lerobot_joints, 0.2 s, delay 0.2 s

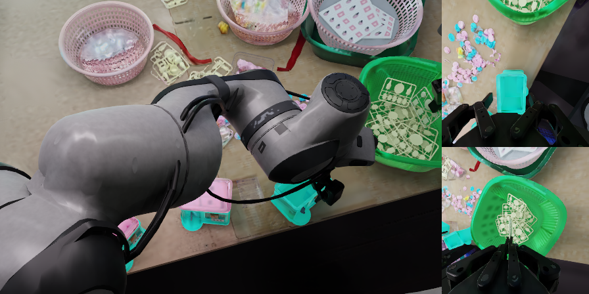R joints -21 6 -17 -132 16 129 -49, 405 -562 144, 0 23 -97, 0 -97 -23, 3. L joints -29 38 -33 -102 27 132 -11, 339 -255 80, 0 0 -100, -91 -41 0, 88. Camera 67 -2 955, 41 -12 -90, -27 -96 0
{"right_j1.pos": -20.5, "right_j2.pos": 6.0, "right_j3.pos": -16.6, "right_j4.pos": -132.4, "right_j5.pos": 15.6, "right_j6.pos": 128.8, "right_j7.pos": -48.8, "right_grip.pos": 4, "left_j1.pos": -29.4, "left_j2.pos": 37.9, "left_j3.pos": -33.2, "left_j4.pos": -102.1, "left_j5.pos": 27.2, "left_j6.pos": 131.7, "left_j7.pos": -10.5, "left_grip.pos": 100}

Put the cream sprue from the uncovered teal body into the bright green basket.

{"right_j1.pos": -20.6, "right_j2.pos": 9.7, "right_j3.pos": -16.4, "right_j4.pos": -134.4, "right_j5.pos": 18.4, "right_j6.pos": 134.1, "right_j7.pos": -51.6, "right_grip.pos": 0, "left_j1.pos": -29.5, "left_j2.pos": 38.2, "left_j3.pos": -33.1, "left_j4.pos": -102.4, "left_j5.pos": 27.4, "left_j6.pos": 132.1, "left_j7.pos": -10.7, "left_grip.pos": 100}
